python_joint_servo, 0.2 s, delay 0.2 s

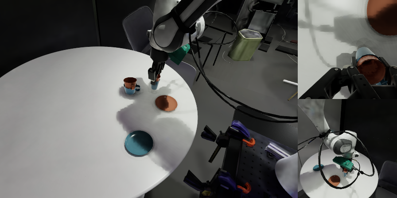R joints -22 30 4 -118 -2 150 -17, 569 -182 66, 2 0 -100, -2 100 0, 41. Camera 344 403 537, 28 -67 -69, -88 -46 9
arm.servo_j([-0.384, 0.530, 0.074, -2.058, -0.041, 2.614, -0.299])
arm.gripper.move(0.041)

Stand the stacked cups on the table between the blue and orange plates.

arm.servo_j([-0.291, 0.351, 0.093, -2.273, -0.038, 2.629, -0.171])
arm.gripper.move(0.001)
